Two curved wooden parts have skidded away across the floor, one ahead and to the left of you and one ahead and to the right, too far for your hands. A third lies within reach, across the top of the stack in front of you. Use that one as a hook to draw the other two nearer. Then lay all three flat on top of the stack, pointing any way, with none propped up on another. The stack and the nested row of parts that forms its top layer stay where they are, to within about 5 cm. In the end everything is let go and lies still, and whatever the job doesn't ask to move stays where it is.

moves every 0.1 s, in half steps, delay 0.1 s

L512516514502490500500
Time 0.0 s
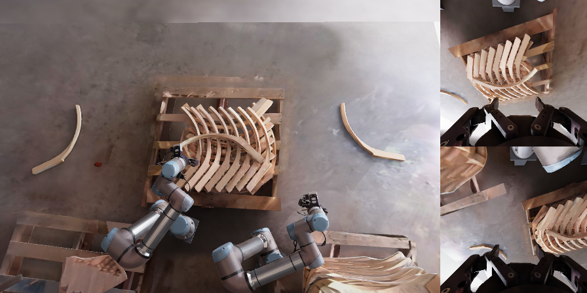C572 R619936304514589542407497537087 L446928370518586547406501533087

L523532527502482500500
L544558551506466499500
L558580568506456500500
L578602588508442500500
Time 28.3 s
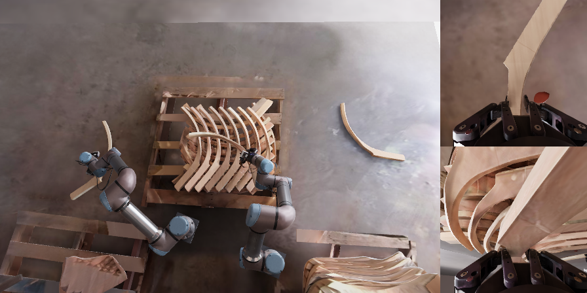C572 R533999402458574553423503436038 L269999387500600499409501541037

R709410486504520484490 L675366580500530500490
R715416485504520484490 L679370579502532500490
R717420484502520485490 L683372580502532501490
R721428484503520487490 L687378579502532501490
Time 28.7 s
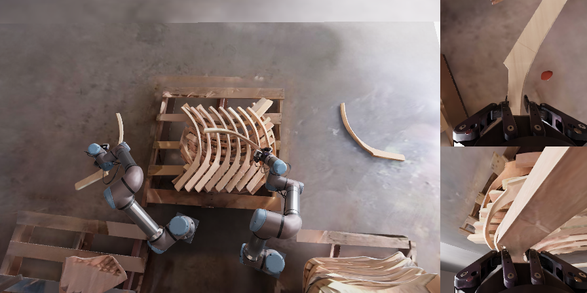C572 R559999400468575558419509443038 L290999396501600499415501552037

R723434483503520487490 L691382578502532501490
R725442484503520487490 L694388575500534500490
R727448486503518487490 L698394574500534500490
R729458485503518487490 L701400571500534500490
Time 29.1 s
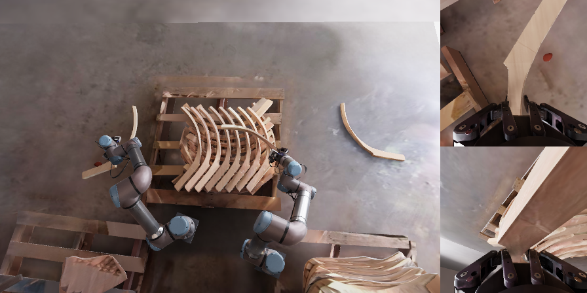C572 R585993398477576561415514450038 L313999406500600499423501564037

R729466483503516487490 L705406570500534500490
R731474483501516489490 L709412569500534500490
R731482483501514489490 L711418566502534500490
R731492483501514489490 L715424565502536500490
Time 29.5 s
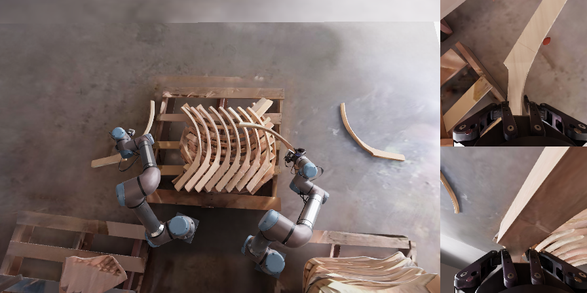C572 R613990396485577562412519456038 L337999414500600499433501574037

R733498483501514489490 L716428563502536500490
R733502483501514489490 L718432563502536500490
R733504483499514490490 L717434561500536500490
R733506483499514490490 L719436560500536502490
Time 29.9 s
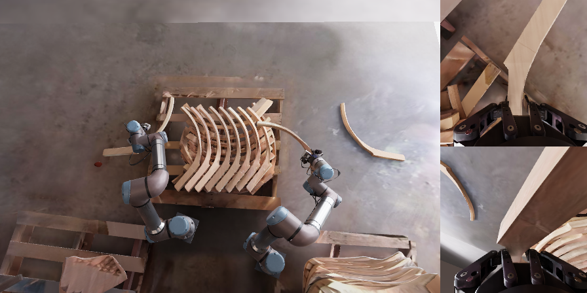C572 R641990394492577563411523461038 L363999422500600499445501583037

R732508481499516490490 L719436560500536502490
R734510478499518488490 L719440560500536502490
R733512476497520486490 L719440560502536500490
R732516472496522484490 L723446559502536500490
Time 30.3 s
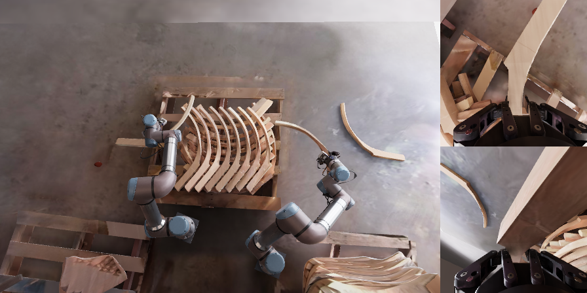C572 R669991392500577563409526467038 L389999429500600499458501591037

R732518470496524483490 L725454557502536500490
R731522468495526481490 L728464554502536500490
R731524467493530479490 L729474549502536500490
R732528464492532477490 L730488545502538500490
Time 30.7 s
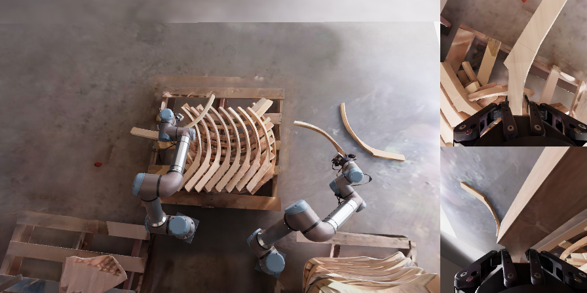C572 R696993388511579561409532476038 L416999436500600499472501596037

R732530462492534475490 L731500543500538500490
R731532460491538473490 L732510538500538500490
R730534456489540472490 L733518534500538500490
R730536454488542470490 L733526532500538500490
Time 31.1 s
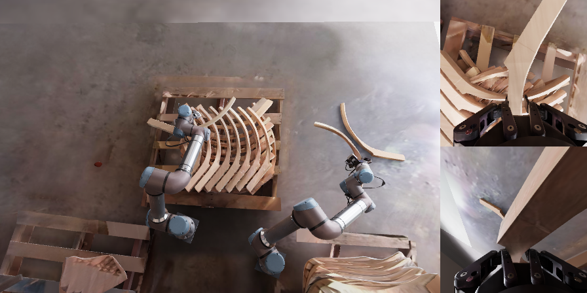C572 R724998383528579555410541487038 L443999441499600499488501599037

R727538453488544470490 L732530530500538500490
R726542449488546468490 L717550528500536500490
R724542448485548467490 L702566523500532500490
R708542450486546469490 L659590518502526500490
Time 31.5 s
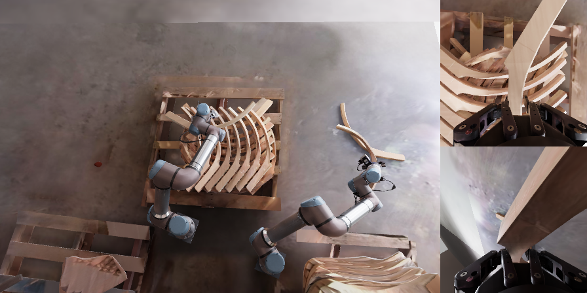C572 R751999378547577543414552501038 L470999445499600499503501600037

R694538453486544470490 L621606515502520500490
R661532459489538474490 L579606509502512500490
R636526466492532477490 L547602507502508500490
R591518477494522485490 L526584504
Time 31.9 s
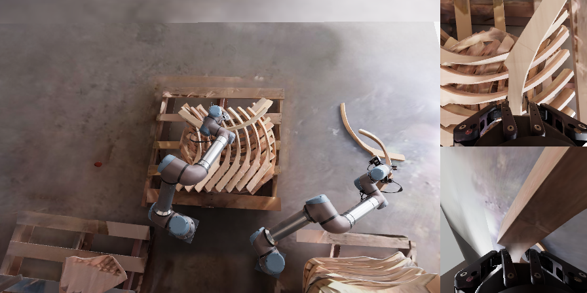C572 R773999372562572530422562512038 L483999446499600500511500599037

R558512485498514490490 L513568501
R531506492499508494490 L506550500
R516502496 L504538501
R508500500 L502524500
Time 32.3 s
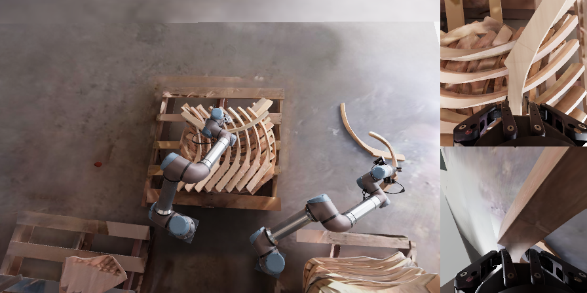C572 R780999370566570525425565516038 L485999447499600500512500599037

R504498501 L502514500
R502498501 L502508500
L502504500
hold
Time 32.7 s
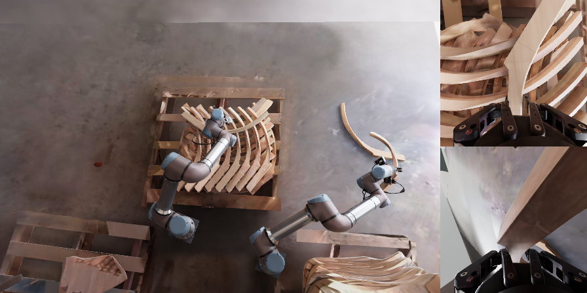C572 R780999370567570525426565516038 L485999447499600500512500599037

hold
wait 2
R500518502 L502500500500500500528
R500540502502500501490 L502498500500500500528
R501564504 L502498500500500500528
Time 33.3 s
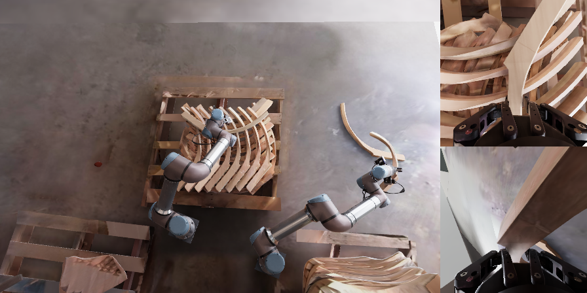C572 R781999370567570525426565516038 L485999447499600500512500599037

R499584504503500503490 L502496500498500500528
R499594502 L502470500498500500528
R498598500503502505490 L500444500498500500513
R500586498501500504490 L491408496
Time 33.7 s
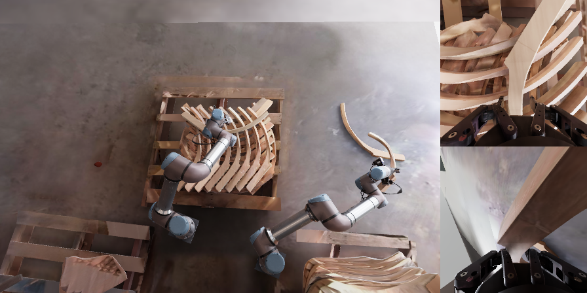C572 R781999371566570525425564517038 L485999446499600499512501599065

R501574496 L482376494500498498500
R506548490497496505490 L439372478501494498500
R511524487496492507490 L398378464502490500500
R516504483492488508490 L355398448502486500500
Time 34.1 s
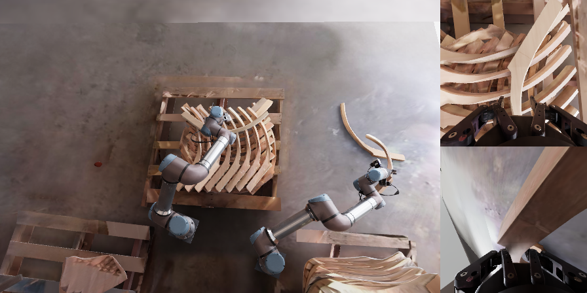C572 R781999370565571526424563517038 L481999445499600499511501599065

R520494481490486511490 L324420433500482500500
R523488478487482514490 L303436424500480500500
R527484477485480514490 L294446418500480500500
R519486468485480514490 L290450413500480500500
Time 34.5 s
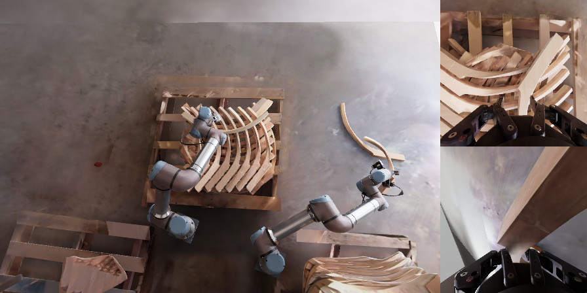C572 R783999368560575526421560509038 L460999437499600499503501600065

R511490462485480514490 L289452409500478500500
R501492454485480514490 L290452404500478500500
R494490450485480514490 L291452400500478500500
R474488437488482511490 L292452396500478500500
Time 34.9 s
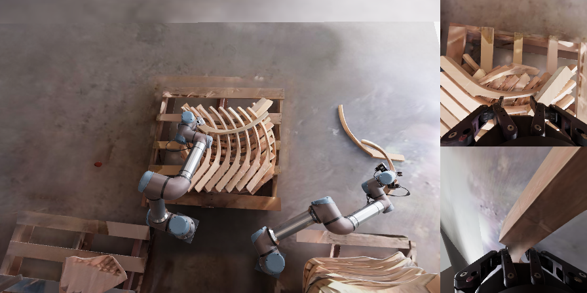C572 R785999364554580526417556499039 L435999427499600499495501600065

R456496424490484511490 L296454393500478500500
R431502408492488508490 L297454390500478500500
R414502396495492505490 L297454388500480500500
R399502387 L298454386500480500500
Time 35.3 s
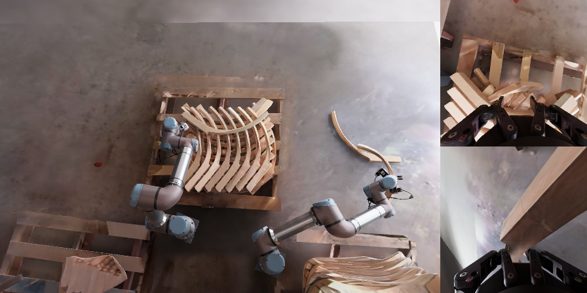C572 R779999354549583526415552492039 L410997415500600499486501599065

R392502383 L299454384500480500500
R387500380 L301454381500478500500
R385500379 L302454379500478500500
R383498379 L304454376500478500500
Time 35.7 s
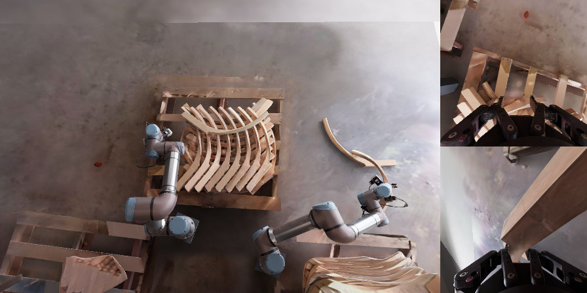C572 R767999341548584526415552491039 L386992401500600499477501597065

R383498379 L305452374500478500500
R383498379 L307452373500478500500
R383500379 L309452371500478500500
R383500379 L323454378500478500500
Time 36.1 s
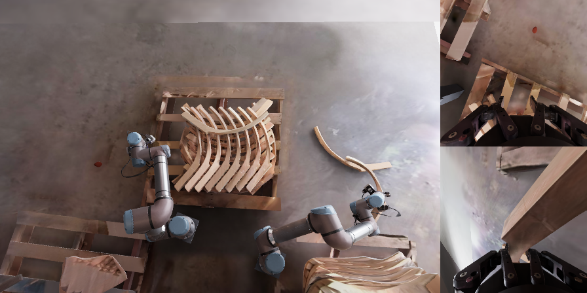C572 R754999326548584526415552491040 L363987386500600499468501595065

R383500379 L335456385502480500500
R393500387 L364462402500484500500
R402500397 L386466417500486500500
R419500415 L424476443500490500500
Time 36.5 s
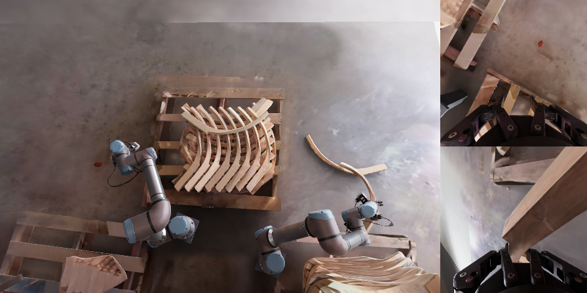C572 R741999312548584526415552491040 L344982374500600499461501592065

R433500432 L451482463500494500500
R453500454 L472490480
R470500472 L487494489
R484500485 L492496494
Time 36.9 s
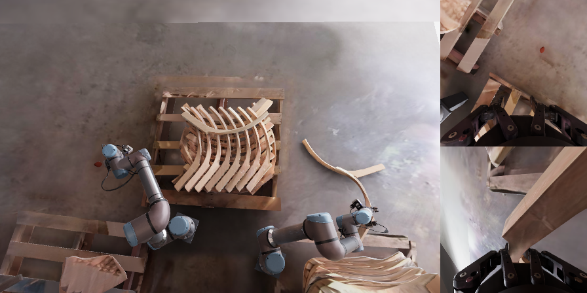C572 R733999305548584526415552491040 L338980369500600499459501591065

R490500492 L497496497
R495500497 L498498499
hold
hold
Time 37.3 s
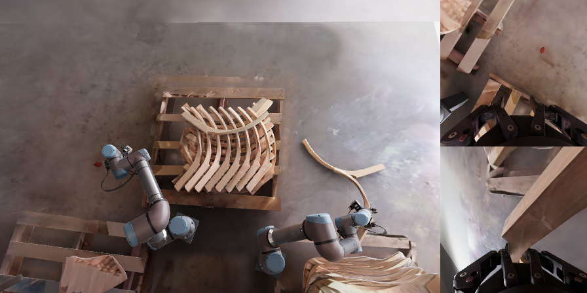C572 R732999304548584526415552490040 L338980369500600499459501591065

hold
hold
hold
hold
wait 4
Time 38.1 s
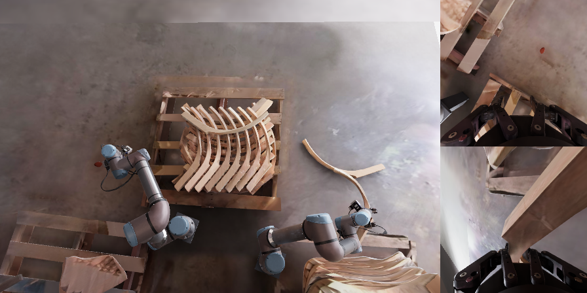C572 R732999304548584526415551490040 L337980369500600499459501591065

R509478510
R517456518
R529420532
R538388544
R521362561502496501490
R504342571503492503490
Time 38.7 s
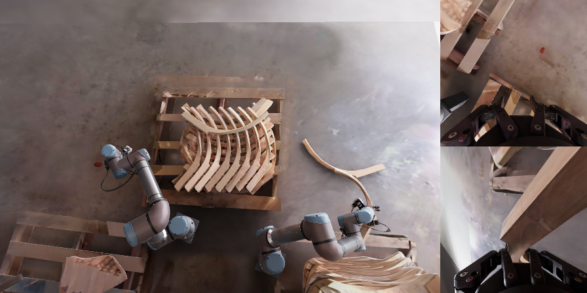C572 R736999308547584526415551490039 L337980369500600499459501591065

R452342578504484507490
R407348579507478511490
R367362577507472513490
R340374576508468515490
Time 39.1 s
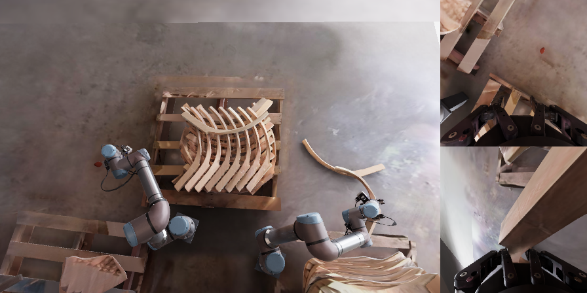C572 R727995319542585532414548484038 L337980369500600499459501591065

R320386572508466515490
R310394573508464516490
R304406572508464516490
R300414573506464517490
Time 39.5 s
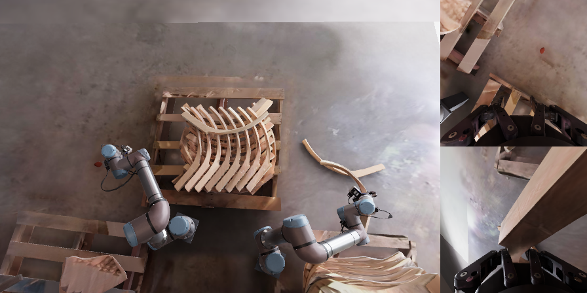C572 R708983327532586539414544474038 L337980369500600499459501591065

R294430575507462519490
R290442576507462519490
R286460577505460519490
R284476577505460519490
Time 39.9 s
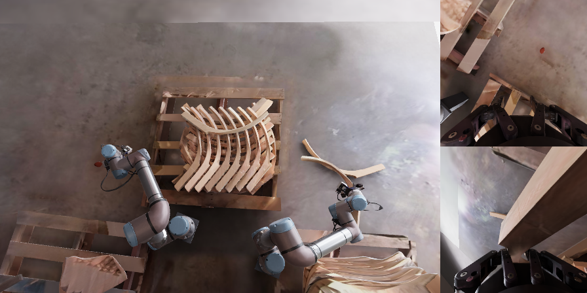C572 R684975336519587546416538462038 L337980369500600499459501591065

R284496577503460520490
R285510579501460520490
R287530579501460520490
R289544578500460523490
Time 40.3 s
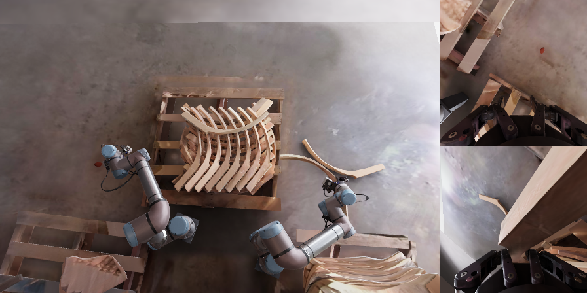C572 R658974346504587549421532448038 L337980369500600499459501591065

R291556578500460523490
R292564575499460521490
R292568575499460521490
R292574575497460521490
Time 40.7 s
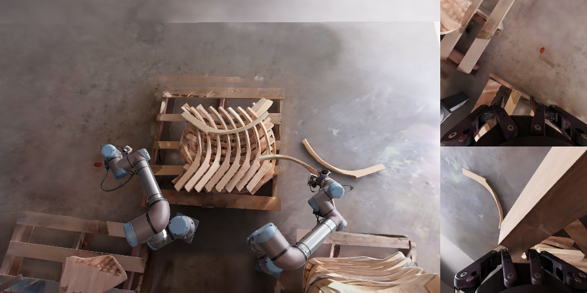C572 R633981356488587548428525435038 L337980369500600499459501591065

R294574575497460521490
R294574575497460521490
R294572573497460521490
R291570571497460521490
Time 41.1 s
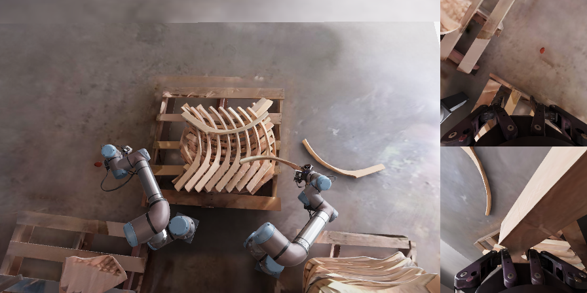C572 R609989365472586543438519424038 L337980369500600499459501591065

R290566567497462519490
R287562564497462519490
R286556560496464517490
R283552557496466517490
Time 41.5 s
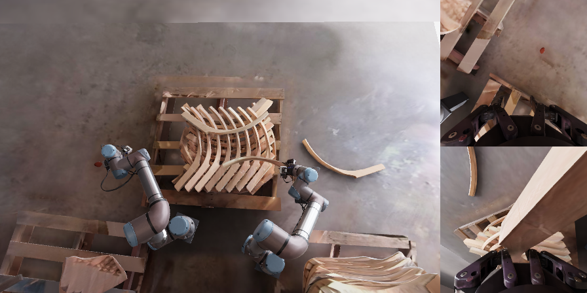C572 R583997373459583537450513414038 L337980369500600499459501591065

R282546551496468516490
R279542548494468516490
R277536542493470514490
R276532538493470514490
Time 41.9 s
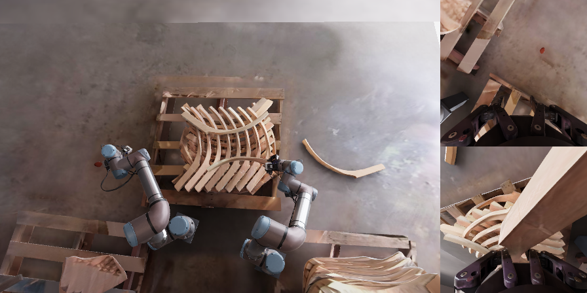C572 R557999379449581528462508408038 L337980369500600499459501591065

R276530536493470512490
R275530534493472512490
R293546530493474512490
R309564528492476510490
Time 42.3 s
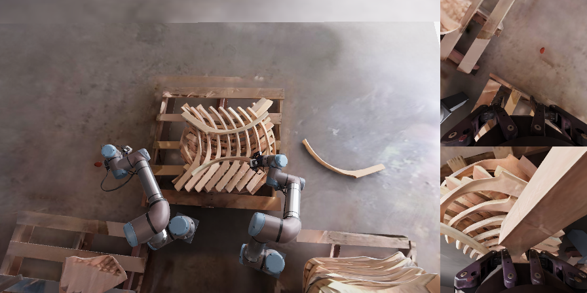C572 R530999384442579519473504404038 L337980369500600499459501591065

R351586521494482510490
R388604516496486507490
R428606510497492505490
R458602504
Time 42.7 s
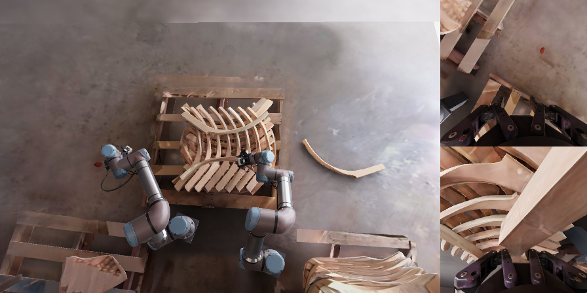C572 R513999386438577513480500402038 L337980369500600499459501591065

R478584502
R488568501
R495554497
R497540497
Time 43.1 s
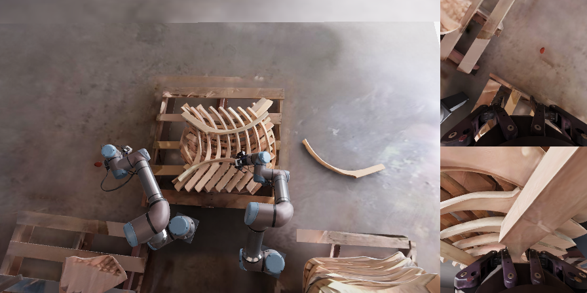C572 R510999387437577512481500402038 L337980369500600499459501591065

R500528498
R500518498
R500512498
R500508498
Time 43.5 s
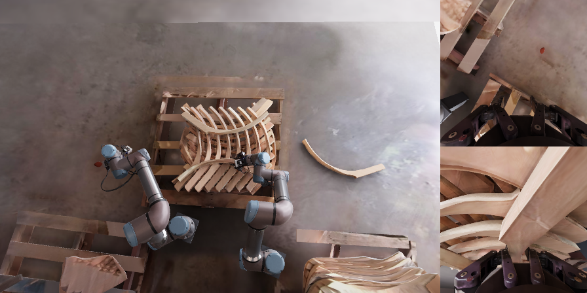C572 R510999387437577512481500402038 L337980369500600499459501591065

R500506498
R500504498
hold
hold
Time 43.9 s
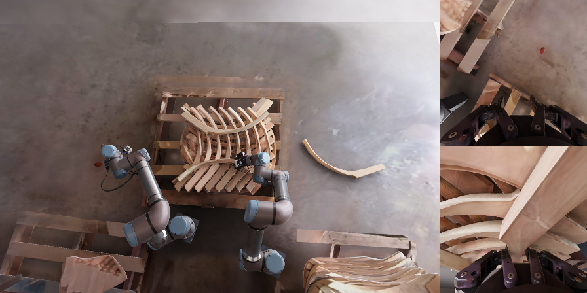C572 R510999387437577512481500402038 L337980369500600499459501591065

hold
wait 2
R500498500500500500527
R500496500500500500527
R500496500500500500527
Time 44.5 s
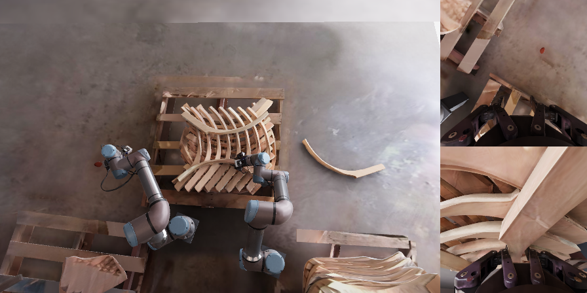C572 R510999387437577512481500402038 L337980369500600499459501591065

R500494500500500500527
R500468500500500500525
R502444500500500500510
R511410501
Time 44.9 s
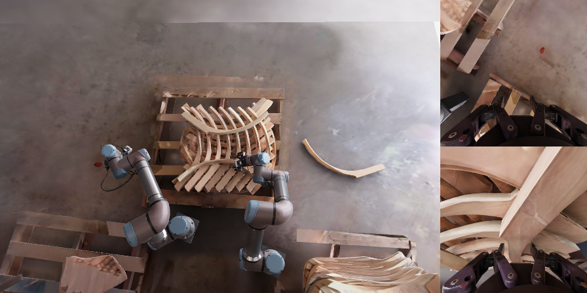C572 R510999386437577512481499402065 L337980369500600499459501591065

R522384505501500498500
R566390508500500492505
R610404511499500486505
R658434514497500480511
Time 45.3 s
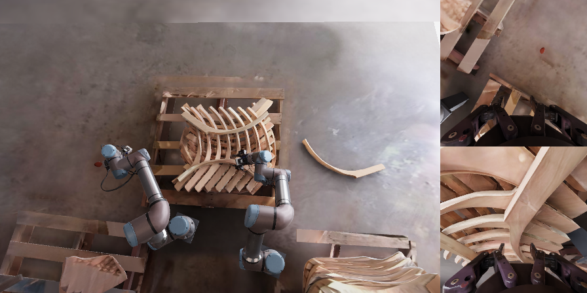C572 R514999387438578511481499402064 L337980369500600499459501591065

R692458518496500476511
R715478518496502474512
R726492519496502474510
R731504518496502474511
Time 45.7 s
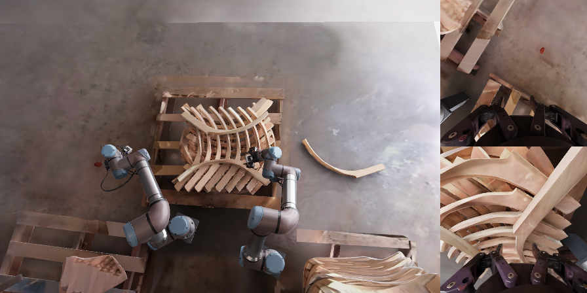C572 R537999389446584510481499402075 L337980369500600499459501591065

R733512517495502472509
R733526517495500472508
R733536517495500472506
R733546517495500472505
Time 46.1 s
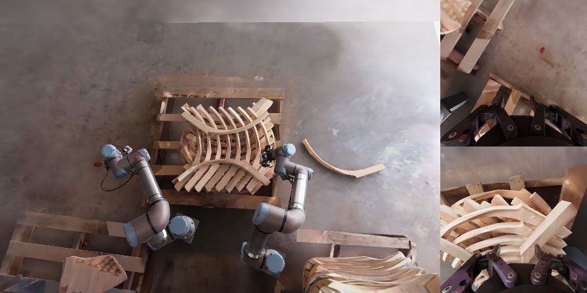C572 R565999391456589509480500402084 L337980369500600499459501591065

R731556518495502472500
R729564518495502472500
R727572517494502475500
R725576517494502475500
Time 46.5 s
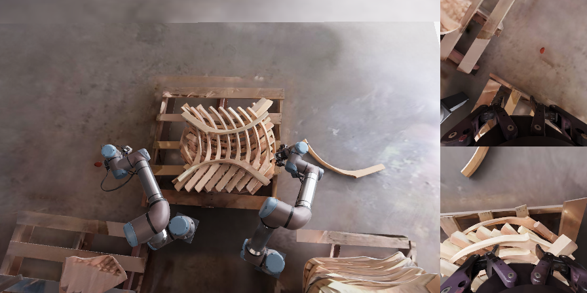C572 R592999393466594507479500402087 L337980369500600499459501591065

R723580518494502475500
R723582516494502475500
R724582514495502472500
R725582509495502472500
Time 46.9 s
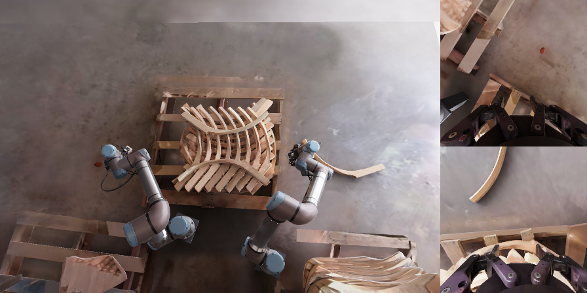C572 R618999396476597505479500402087 L337980369500600499459501591065

R727580507495500472500
R725580501493500473500
R726578497493500473500
R727576490493502473500
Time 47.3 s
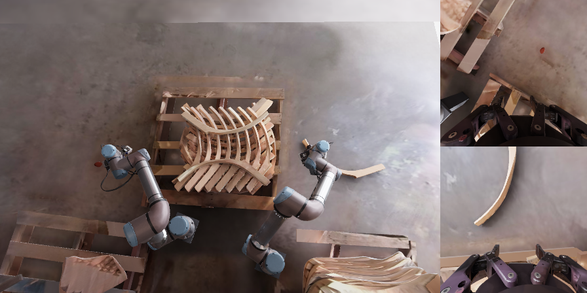C572 R645999396487599503478500402087 L337980369500600499459501591065

R727576484493502471500
R726574478495502470500
R726574474495502470500
R725572468495502470500
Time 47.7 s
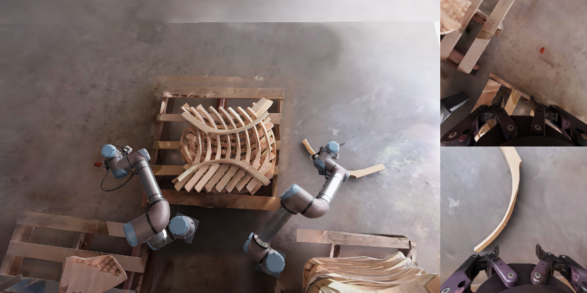C572 R672999395499600500478500403087 L337980369500600499459501591065

R725570462493502471500
R724568456493502471500
R723566450492502469500
R708560450493502471500
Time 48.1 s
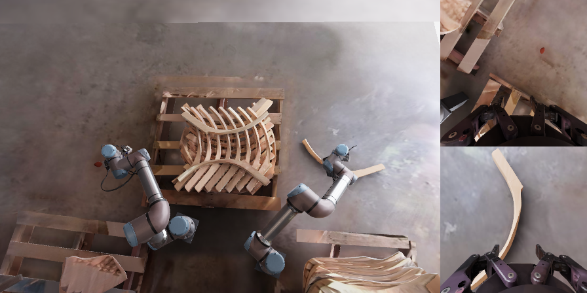C572 R698999390511599497477500403087 L337980369500600499459501591065

R693556449493502473500
R662546455494502477500
R636538459495500481500
R594526472497500486500
